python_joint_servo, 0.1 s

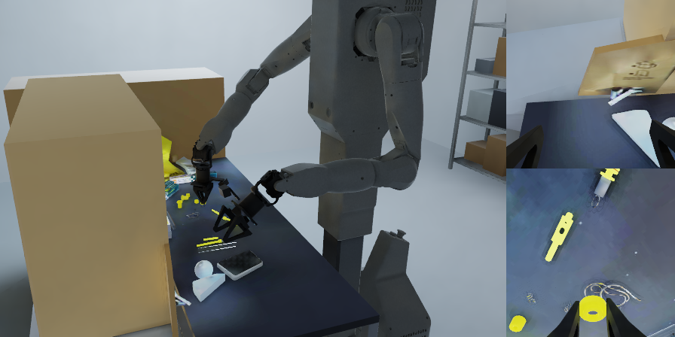R joints -32 -50 70 80 42 13 58, 485 -310 67, 0 -1 -100, 65 76 -1, 21. L joints -5 9 0 -98 0 39 1, 603 279 224, 80 5 -59, -4 -99 -14, 89. Torso joints -100. Base. Camera 985 1445 869, -36 -87 -34, -92 38 0
right.servo_j([-0.557, -0.866, 1.219, 1.397, 0.740, 0.235, 1.016])
right.gripper.move(0.021)
left.servo_j([-0.095, 0.151, -0.008, -1.713, -0.002, 0.684, 0.018])
left.gripper.move(0.089)
torso.move(-0.100)
base.move(0.000, 0.000, 0.000)

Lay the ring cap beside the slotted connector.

right.servo_j([-0.580, -0.778, 1.221, 1.375, 0.745, 0.193, 1.061])
right.gripper.move(0.013)
